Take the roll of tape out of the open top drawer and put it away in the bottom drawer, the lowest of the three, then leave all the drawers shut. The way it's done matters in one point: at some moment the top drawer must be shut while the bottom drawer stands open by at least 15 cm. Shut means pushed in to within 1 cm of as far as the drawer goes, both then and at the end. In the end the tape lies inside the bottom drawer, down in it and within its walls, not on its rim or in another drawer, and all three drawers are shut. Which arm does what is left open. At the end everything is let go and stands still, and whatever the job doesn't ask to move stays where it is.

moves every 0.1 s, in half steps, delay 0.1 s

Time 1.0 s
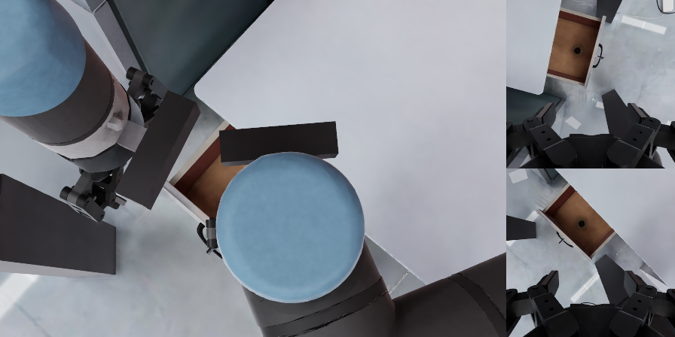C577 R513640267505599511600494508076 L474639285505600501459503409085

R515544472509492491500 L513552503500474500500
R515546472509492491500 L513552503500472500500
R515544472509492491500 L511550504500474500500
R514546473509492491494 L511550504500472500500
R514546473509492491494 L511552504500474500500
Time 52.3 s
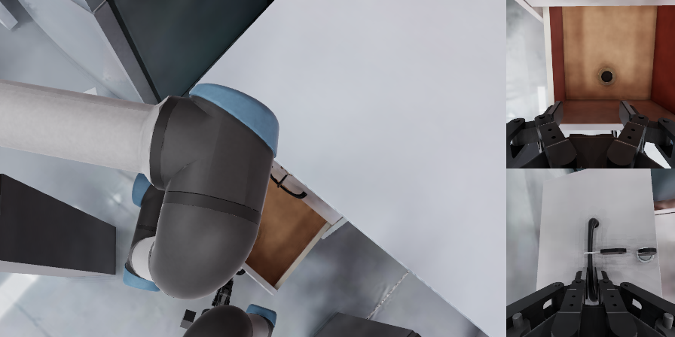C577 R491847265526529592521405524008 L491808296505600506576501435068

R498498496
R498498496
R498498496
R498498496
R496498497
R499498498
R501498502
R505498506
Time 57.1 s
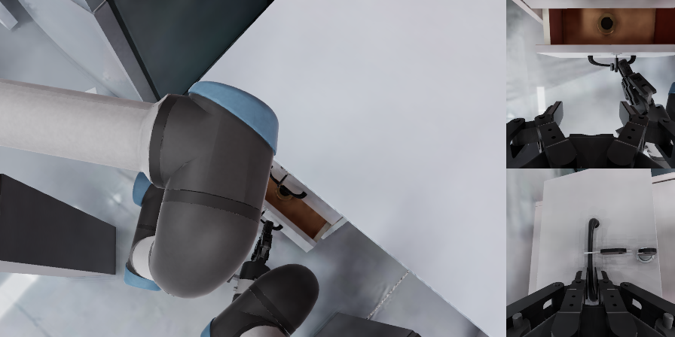C577 R516847295525529592520405525008 L492807296505600506576500435068

R522498527
R526500530
R521500525
R523500529
R526500530
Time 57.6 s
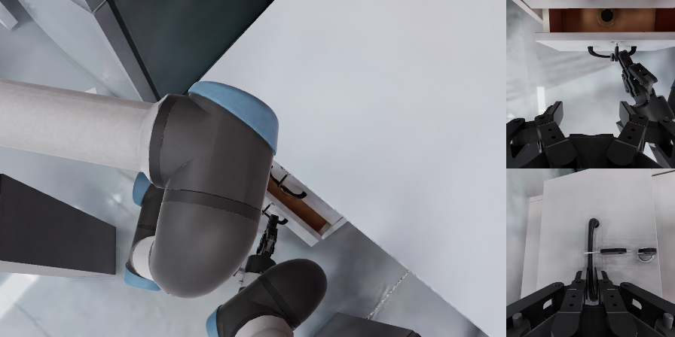C577 R519847299525529592520405525008 L492807296505600506576500435068

R520500523
R522500527
R523500529
R520500523
R521500525
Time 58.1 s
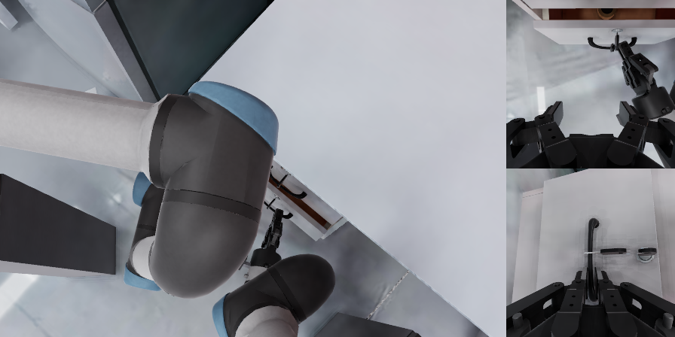C577 R523847302525529592520405524008 L492807296505600506576500435068

R522500527
R520500523
R518500522
R516500519
R512500516
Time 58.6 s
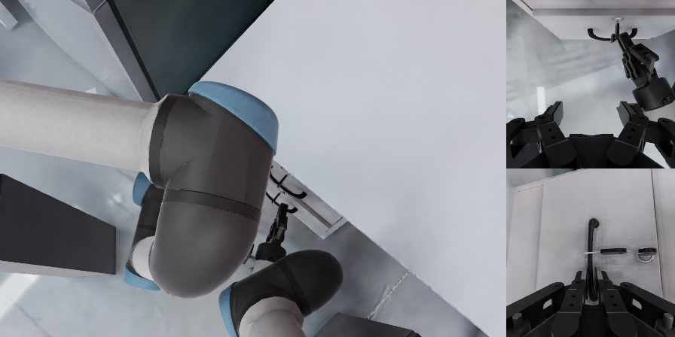C577 R526847306525529592520405524008 L492807296505600506576500435068

R511500513
R507500510500500500516
R505500506500500500516
R502500504500500500516
R501500502500500500516
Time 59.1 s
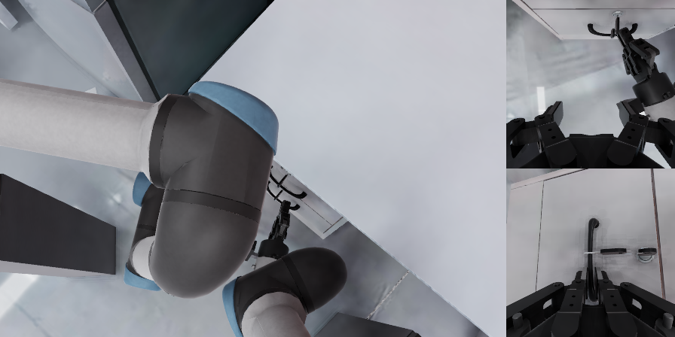C577 R527847308525529592520405525013 L492807296505600506576500435068

R501500502500500500506
hold
hold
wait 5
R498496492500500500516
R497496486500500500516
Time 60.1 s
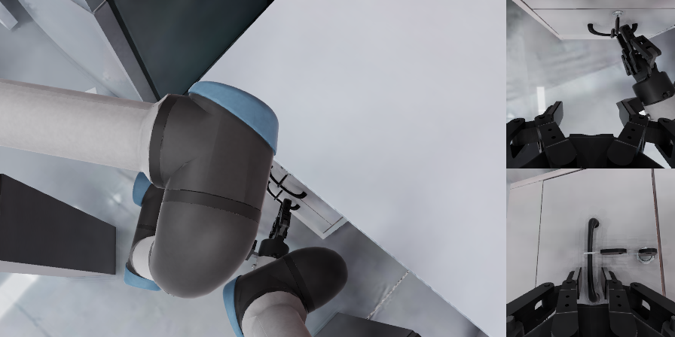C577 R527847308525529592520405525024 L492807296505600506576500435068

R495494480500500500516
R492492479501500502515
R491490482
R492490484
R493490486
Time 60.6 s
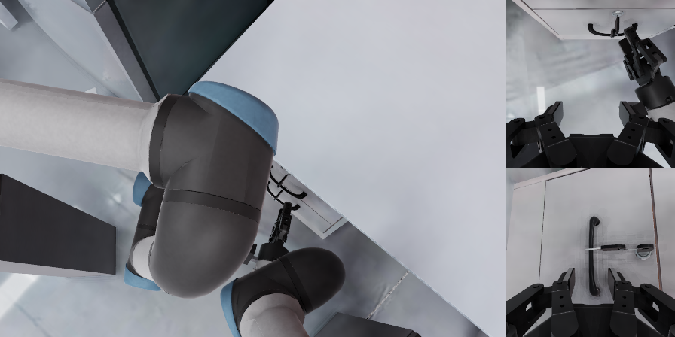C577 R527847305525529592521405525040 L492807296505600506576500435068

R493492486
R492492488
R492492488
R493492490
R494492492
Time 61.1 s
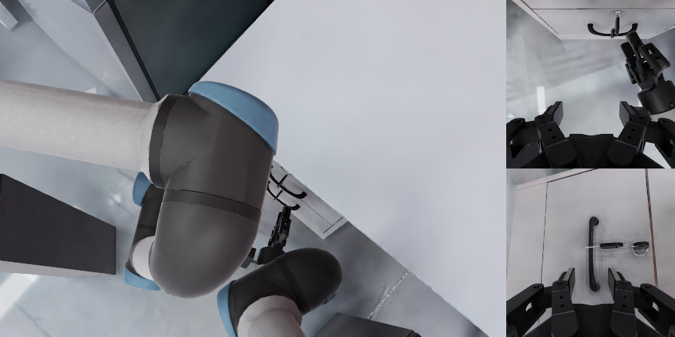C577 R526846303525529592521405525040 L492807296505600506576500435068

R495494494
R493494495
R493494495
R493494495
R493494495
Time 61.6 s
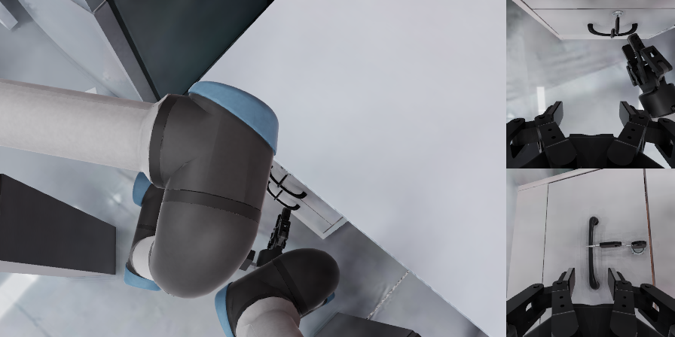C577 R526845301525529592521405525040 L492807296505600506576500435068

R495494494
R496494496
R496494496
R494494496
R493494495
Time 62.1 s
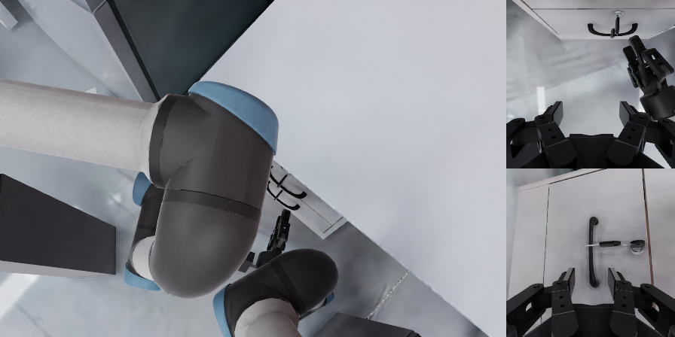C577 R526845300525529592521405525040 L492807296505600506576500435068

R494494496
R495494498
R496496500
R496496502
R496496502
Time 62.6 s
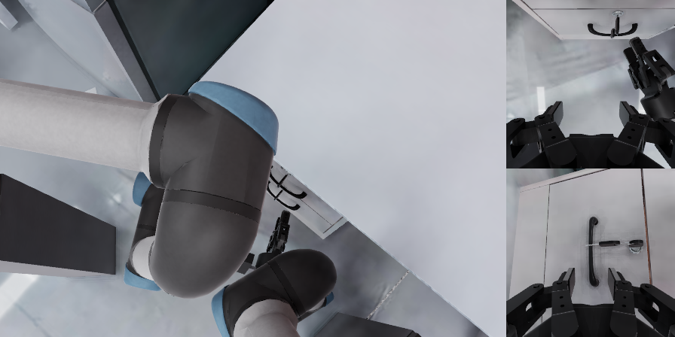C577 R525845299525529592521405524040 L492807296505600506576500435068

R496496502
R496496502
R496498502
hold
hold
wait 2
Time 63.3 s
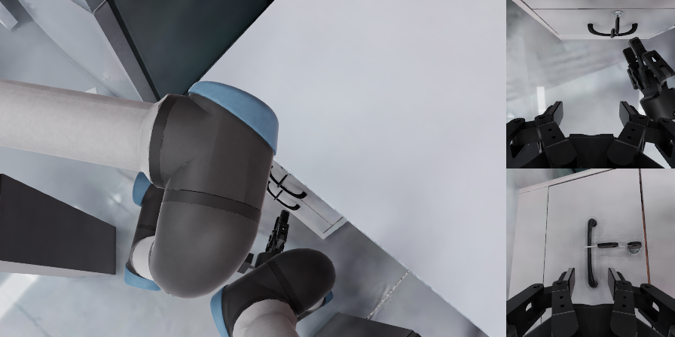C577 R525844300525529592521405524040 L492807296505600506576500435068

hold
hold
hold
hold
hold
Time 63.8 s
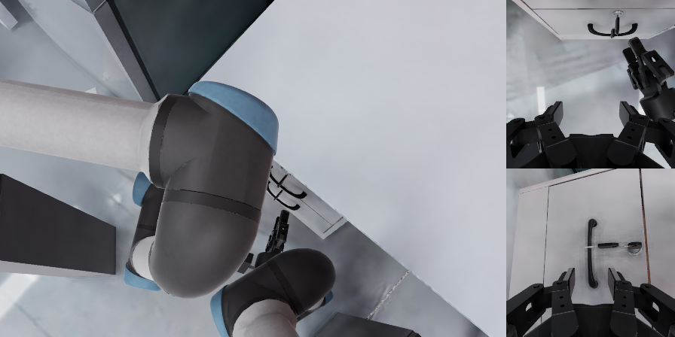C577 R525844300525529592521405524040 L492807296505600506576500435068

hold
hold
hold
hold
hold
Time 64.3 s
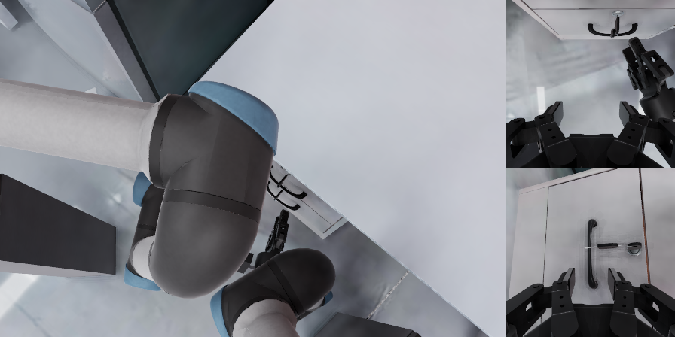C577 R525844300525529592521405524040 L492807296505600506576500435068

done
